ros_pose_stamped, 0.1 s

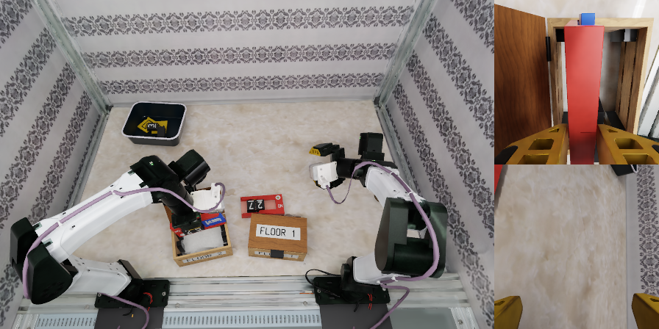R 339 -230 132, 49 69 -53, 64 13 75, 71. L 159 119 154, 3 -16 -99, -98 -21 1, 16. Camera -167 -41 893, 56 2 -83, -1 -100 -3
right_pose: {position: {x: 0.3389, y: -0.2297, z: 0.1323}, orientation: {x: 0.452, y: 0.750, z: 0.481, w: 0.036}}
right_gripper: {position: 0.0708}
left_pose: {position: {x: 0.1594, y: 0.1187, z: 0.1543}, orientation: {x: 0.775, y: -0.627, z: 0.060, w: 0.055}}
left_gripper: {position: 0.0161}

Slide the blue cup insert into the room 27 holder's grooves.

right_pose: {position: {x: 0.3389, y: -0.2297, z: 0.1322}, orientation: {x: 0.451, y: 0.751, z: 0.481, w: 0.037}}
right_gripper: {position: 0.0700}
left_pose: {position: {x: 0.1591, y: 0.1251, z: 0.1507}, orientation: {x: 0.777, y: -0.624, z: 0.064, w: 0.057}}
left_gripper: {position: 0.0001}
